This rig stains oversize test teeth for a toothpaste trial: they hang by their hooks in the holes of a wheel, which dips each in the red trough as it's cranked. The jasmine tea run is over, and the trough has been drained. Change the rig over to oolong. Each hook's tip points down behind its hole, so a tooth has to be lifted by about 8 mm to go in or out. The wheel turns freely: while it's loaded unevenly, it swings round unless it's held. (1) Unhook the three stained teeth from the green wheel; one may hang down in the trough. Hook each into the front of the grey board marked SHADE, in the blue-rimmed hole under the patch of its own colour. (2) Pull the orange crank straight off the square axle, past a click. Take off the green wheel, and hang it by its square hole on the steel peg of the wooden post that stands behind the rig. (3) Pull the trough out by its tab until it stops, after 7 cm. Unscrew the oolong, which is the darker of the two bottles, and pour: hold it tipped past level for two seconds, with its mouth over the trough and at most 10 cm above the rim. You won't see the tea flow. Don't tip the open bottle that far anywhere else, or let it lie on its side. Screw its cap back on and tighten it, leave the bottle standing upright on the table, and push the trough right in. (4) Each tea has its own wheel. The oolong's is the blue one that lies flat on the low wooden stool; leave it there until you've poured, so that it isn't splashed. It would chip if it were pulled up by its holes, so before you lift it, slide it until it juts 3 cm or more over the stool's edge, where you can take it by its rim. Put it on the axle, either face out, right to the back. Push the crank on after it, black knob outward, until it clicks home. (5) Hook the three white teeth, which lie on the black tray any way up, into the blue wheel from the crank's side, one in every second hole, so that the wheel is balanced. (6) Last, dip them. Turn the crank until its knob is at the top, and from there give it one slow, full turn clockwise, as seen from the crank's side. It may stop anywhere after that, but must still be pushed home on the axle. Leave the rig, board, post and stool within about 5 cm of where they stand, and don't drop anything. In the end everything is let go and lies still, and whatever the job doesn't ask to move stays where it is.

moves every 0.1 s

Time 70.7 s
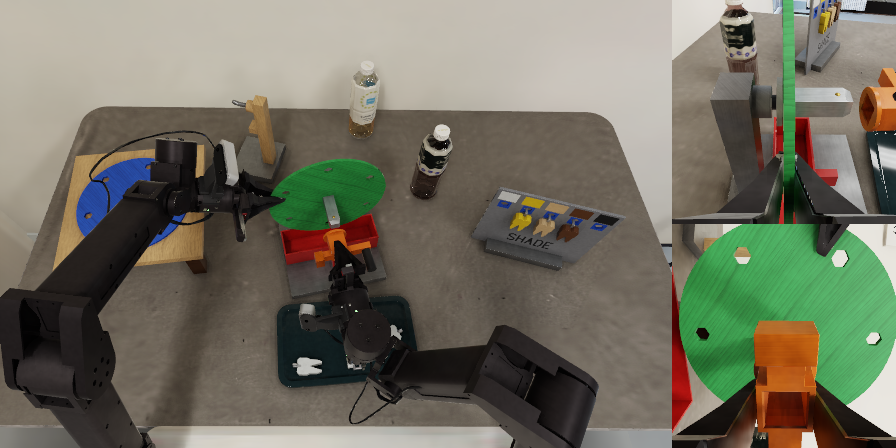C560 R502673341477502597498400502029 L478667360590538521524499403005

R502496499
R502496499
R501496499
R501497499
R501498500
hold
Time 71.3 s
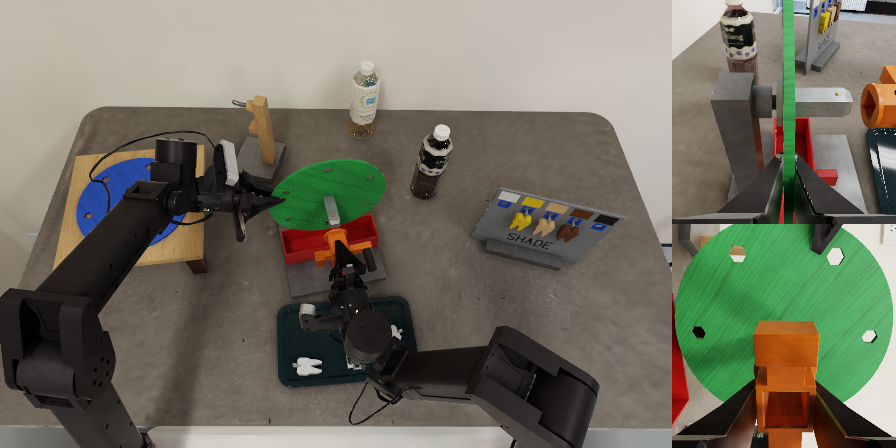C560 R502673341478501597498400501029 L478667360590538521524499403005

hold
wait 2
R511505499493500498490
R521511499485500497490
R525516498480500496490 L502500493
R523523496478499495490 L503499487
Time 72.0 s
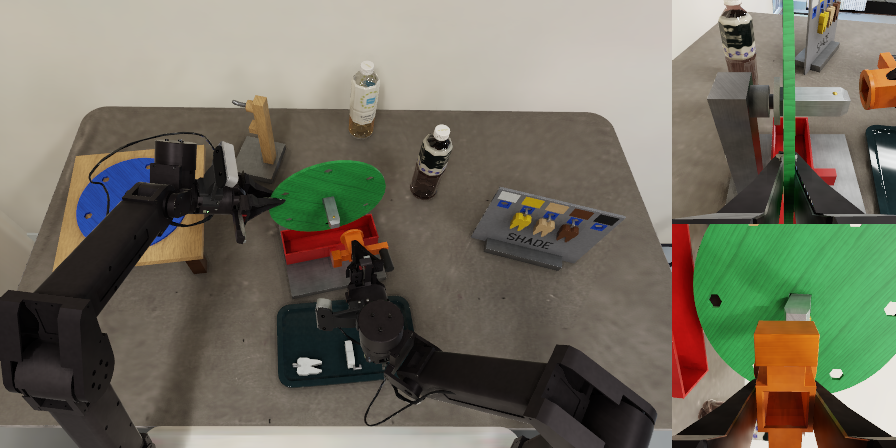C560 R511674341480517596496402517029 L479667358590538521523499403005

R523524495478499495490 L505499480
R523523494478500495490 L505500476
R523521494478500496490 L506500475
R523520494478499496490 L506499475
R523520494478499496490 L504499475
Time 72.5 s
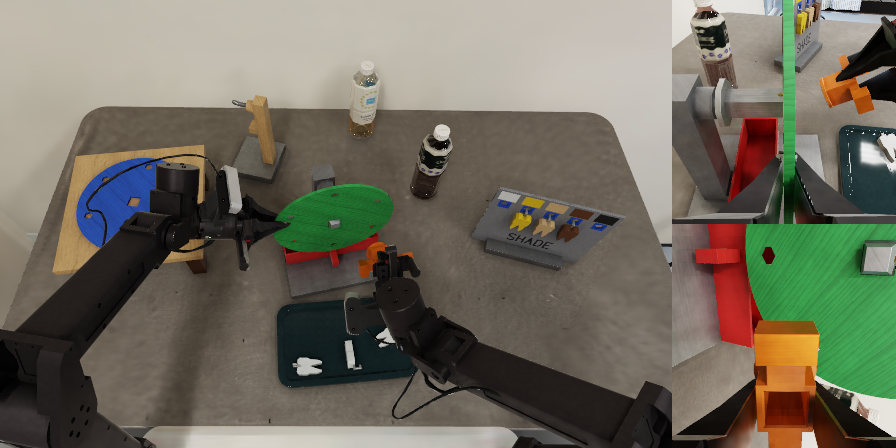C560 R523682339483549585489413548029 L481666346590538521523500403005

R523519493478500496490 L503500472499498501496
R520516493481500497490 L491497474498495503496
R518514493483499498490 L479495476498491504496
R515512493485499498490 L474496478497490504496
R513510494486499498490 L473497477496490505496
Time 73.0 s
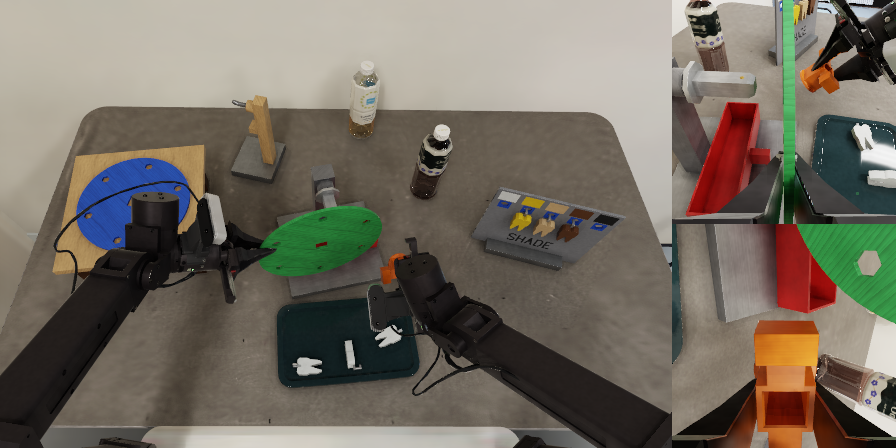C560 R533688337487570570486429569029 L475664333587542527531498405005

R513510494486499498490 L473498475496490506496
R514511494486499498490 L472497474496490506496
R509508495490499499490 L481500482497493504496
R511508494488499498490 L479500483497492504496
R514510494485499498490 L474498480497490505496
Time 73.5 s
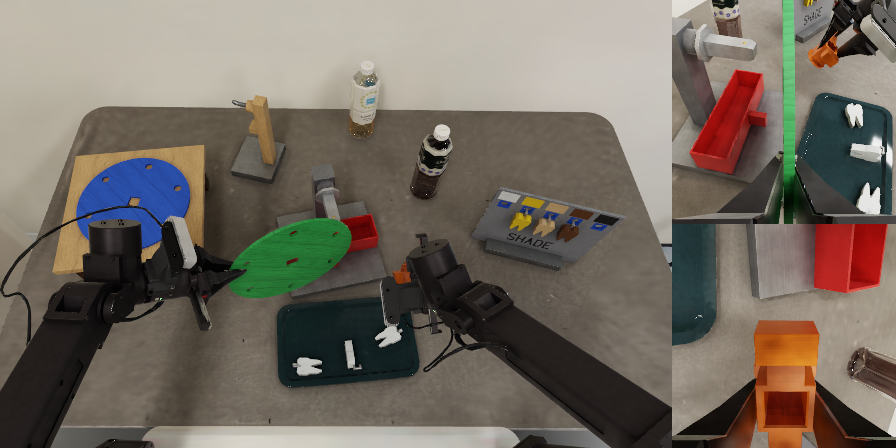C560 R538691335489581558485441579029 L466662324581548535542496409005

R514510494486499498490 L475496482497490505496
R517512491484498498490 L475496490498488503496
R520513491481498497490 L471496497498484502496
R523514490479499497490 L471493512499481501496
R523515488478498497490 L473493524499480499496
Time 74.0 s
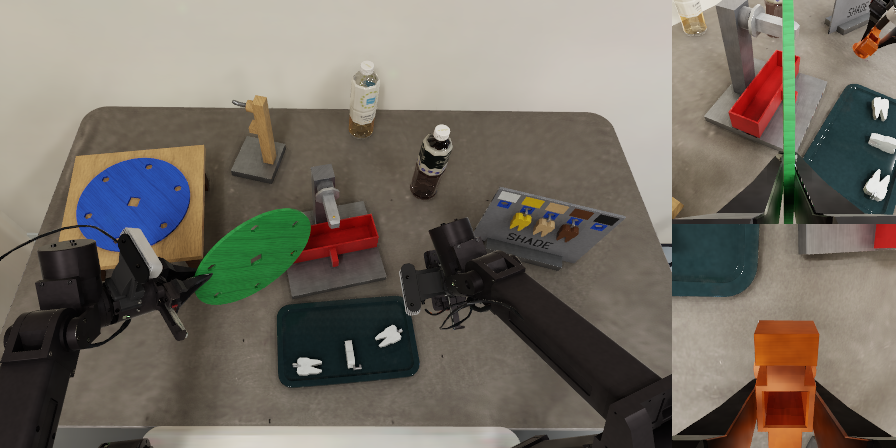C560 R550697334495594534484466593029 L452659321568552552563495422005

R521514488479498497490 L478492535501481498496
R519513488480498498490 L482490539503482498496
R516511488482499499490 L486491536503484498496
R513511489484499499490 L486490536504484497496
R511512489486499499490 L485489539504483497496
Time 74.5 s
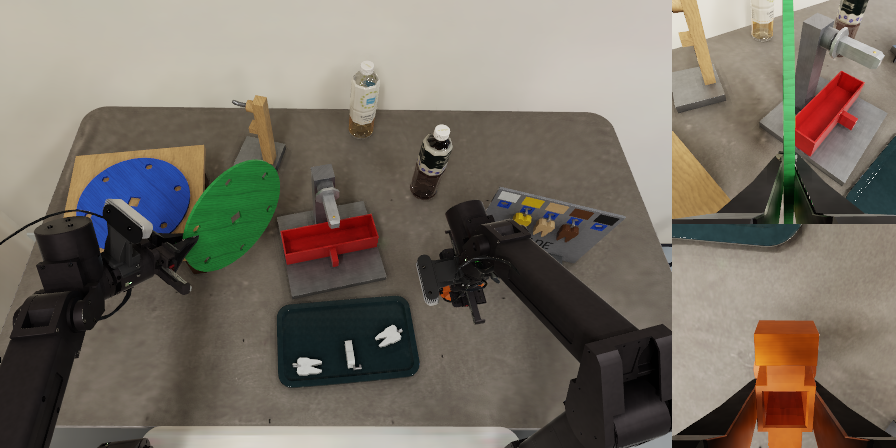C560 R559703332500600510483491598029 L445657337555549567580492440005

R510512490487499500490 L485488537504484498496
R505514491491499500490 L484487537505484498496
R501516492494499501490 L484487539505483497496
R499516493495499501490 L484488537505483498496
R499514494496499502490 L483487537505483498496
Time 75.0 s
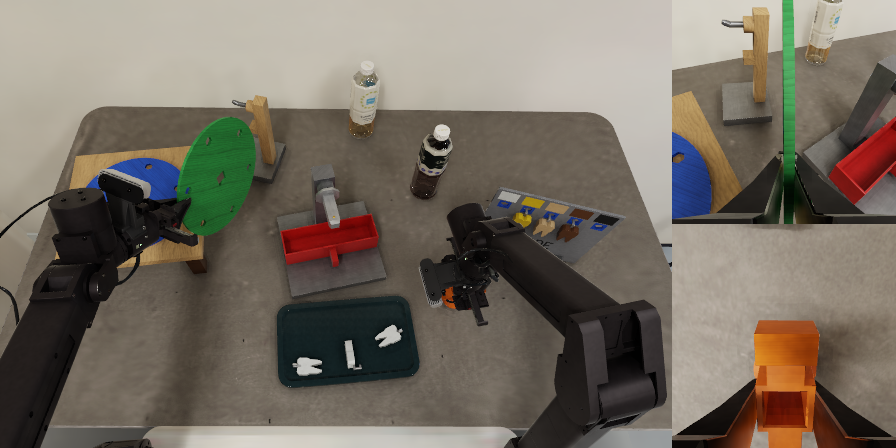C560 R562710331501600502483499599029 L440656354540546579591489460005

R498512495497499502490 L483486539505482497496
R498510495497499502490 L483485537505483497496
R497506494497499502490 L483487537505484498496
R498503493497500502490 L484488539505484499496
R498501494497500502490 L484488540506484499496
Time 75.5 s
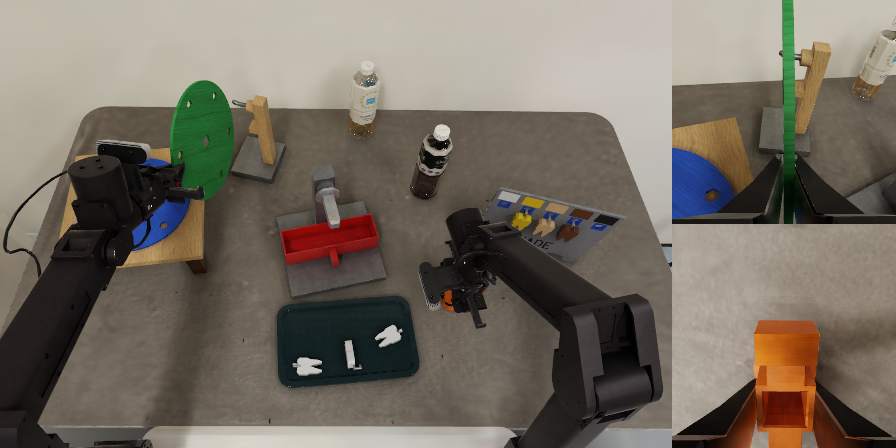C560 R562713331501600502483498598029 L435654371524543587597487480005

R497501494497500502490 L487489525505489499496
R497500494497500501490 L489492526505492500496
R497500494496500501490 L492494534505493501496
R498500494497499501490 L491497535505493502496
R499500496 L494501533505497504496
